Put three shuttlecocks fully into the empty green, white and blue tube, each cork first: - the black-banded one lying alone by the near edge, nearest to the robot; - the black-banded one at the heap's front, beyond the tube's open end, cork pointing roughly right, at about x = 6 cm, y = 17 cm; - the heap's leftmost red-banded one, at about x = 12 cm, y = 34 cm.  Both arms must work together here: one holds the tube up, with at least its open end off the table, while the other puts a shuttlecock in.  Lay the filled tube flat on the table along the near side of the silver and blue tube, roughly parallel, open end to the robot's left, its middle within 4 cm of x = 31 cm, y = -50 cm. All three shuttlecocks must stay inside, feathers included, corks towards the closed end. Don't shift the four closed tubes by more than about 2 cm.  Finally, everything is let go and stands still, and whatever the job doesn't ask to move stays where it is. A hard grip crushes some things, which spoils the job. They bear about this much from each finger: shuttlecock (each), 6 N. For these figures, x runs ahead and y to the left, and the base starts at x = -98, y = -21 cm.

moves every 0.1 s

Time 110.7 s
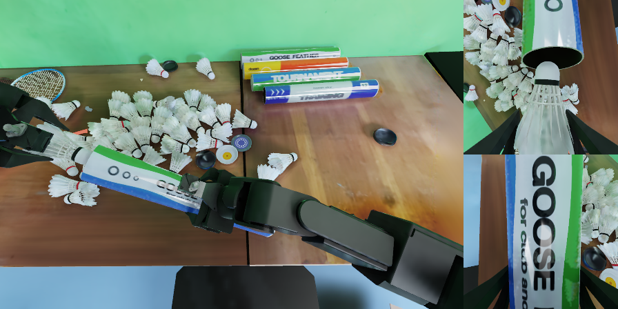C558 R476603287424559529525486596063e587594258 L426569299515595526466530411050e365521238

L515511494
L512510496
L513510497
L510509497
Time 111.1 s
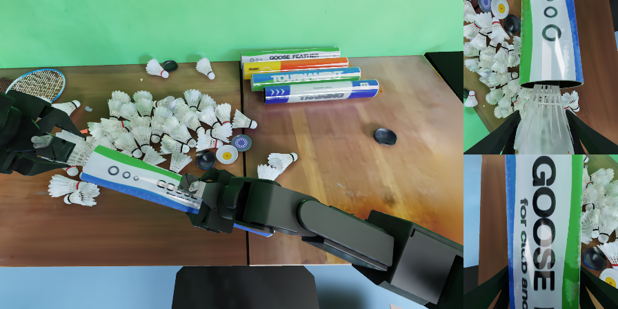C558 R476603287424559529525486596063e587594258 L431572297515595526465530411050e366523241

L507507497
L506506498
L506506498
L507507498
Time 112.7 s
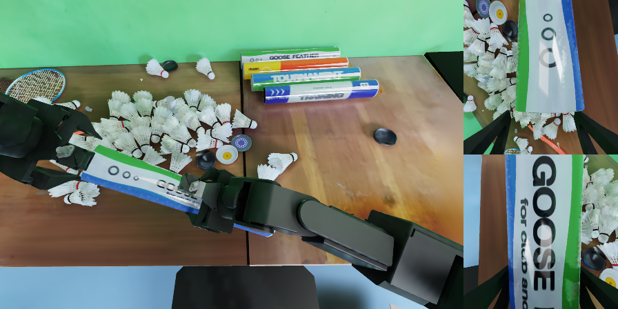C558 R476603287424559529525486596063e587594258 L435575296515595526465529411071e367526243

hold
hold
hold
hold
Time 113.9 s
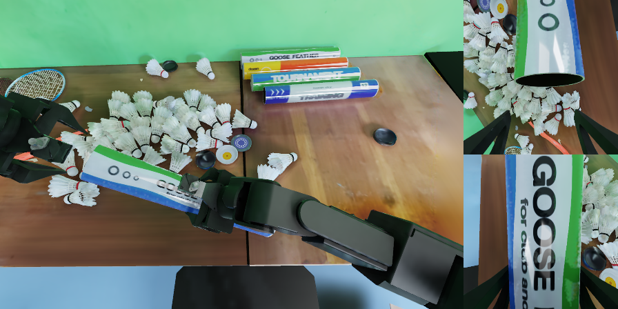C558 R476603288424559529525486596063e587594258 L426573299516595526465530411071e366523239

L442501519500486500500
L446514518500484499500
L458533509498483498500
L467541509500483498500
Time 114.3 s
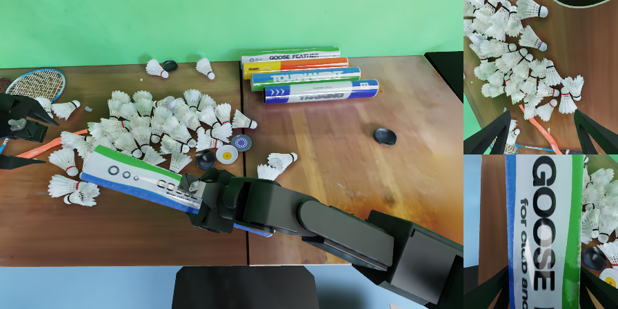C558 R476603288424559529525486596063e587594258 L409580307513594531485533407071e365519232

L475549503498484498500
L479550504499483498500
L485555505499484498500
L494562501497485497500
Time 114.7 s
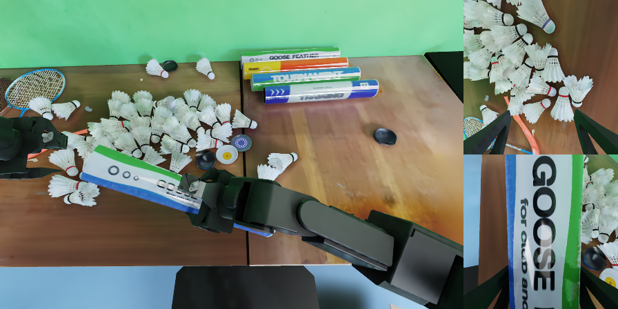C558 R476603288424559529525486596063e587594258 L401598311507593536507535407071e365523232

L501557501497487496500
L501547500498489497500
L498534500499492499500
L500527498498494499500
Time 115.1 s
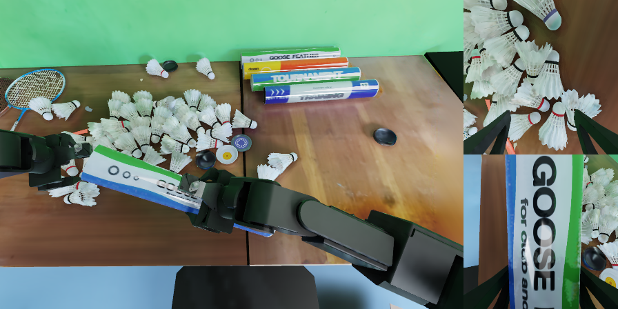C558 R476603288424559529525486596063e587594258 L400613312505593537520535408071e366534234

L501517498498497499500
L502510498
L501506497
L501505497
L501505497
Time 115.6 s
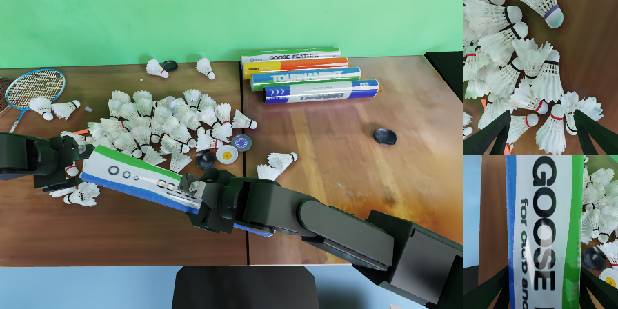C558 R476603288424559529525486596063e587594258 L400615313505593536522534409071e367536235

L501506497
L501504498
L501503499
L502501500
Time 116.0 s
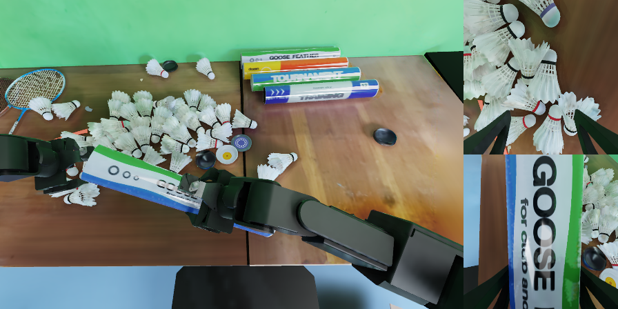C558 R476603288424559529525486596063e587594258 L400616312505593535522533408071e367536235

hold
hold
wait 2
L500504501500499500500
L501508502500498500500
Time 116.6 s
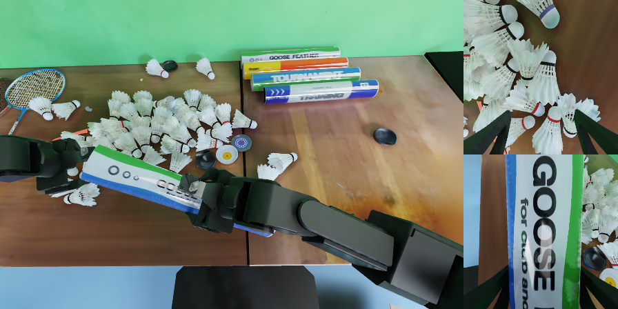C558 R476603288424559529525486596063e587594258 L401617312505594535523533408071e367537235

L502516505
L501522508500498500500
L500527510
L500527513
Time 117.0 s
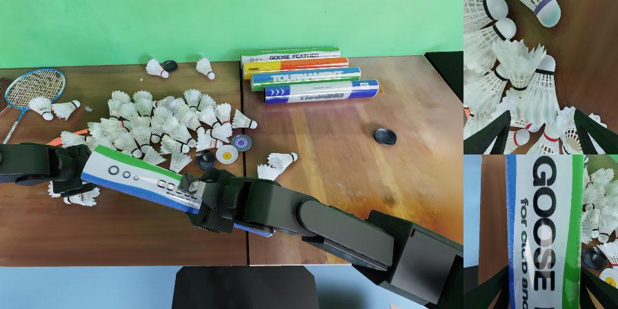C558 R476603288424559529525486596063e587594258 L402626314504594534524532409071e370545237

L498521512
L499516509
L497509507
L498506506
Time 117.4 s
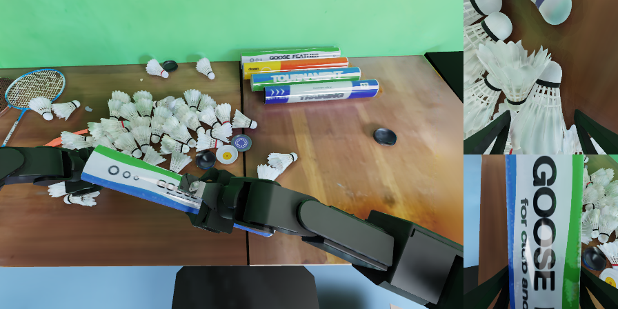C558 R476603288424559529525486596063e587594258 L402633317504594534525532409071e372550240

L498502504
L499500503
L499498504
L499498504
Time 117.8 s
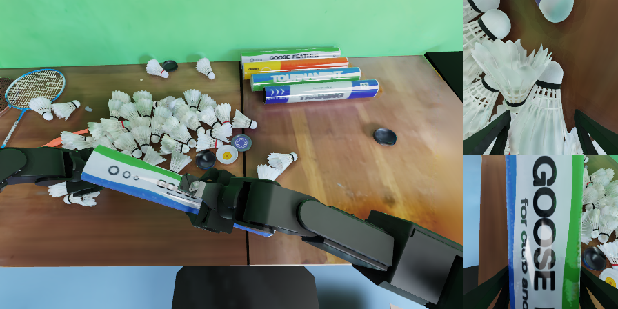C558 R476603288424559529525486596063e587594258 L401634317504594534526532409071e372551240

L499498503
L500498503
L500498502
L500498502
